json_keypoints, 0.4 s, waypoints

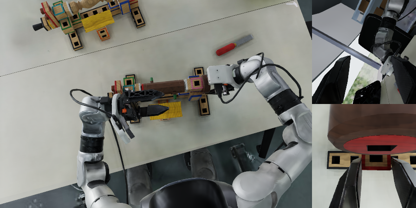R 291 -162 62, 4 62 -78, 99 -11 -3, 31. L 241 -3 246, -14 -96 22, -46 -13 -88, 50. Camera 146 32 834, 16 -4 -99, -22 -98 0
{"right": {"points": [285.3, -236.5, 156.4, 265.4, -159.4, 63.1, 316.0, -165.2, 61.5]}, "left": {"points": [258.5, 112.5, 219.8, 225.2, -7.8, 215.6, 257.3, 1.2, 276.6]}}

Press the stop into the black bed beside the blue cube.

{"right": {"points": [284.5, -236.6, 155.4, 255.1, -158.5, 62.2, 325.3, -166.8, 60.0]}, "left": {"points": [258.5, 112.5, 219.8, 225.1, -7.8, 215.3, 257.5, 1.3, 276.8]}}
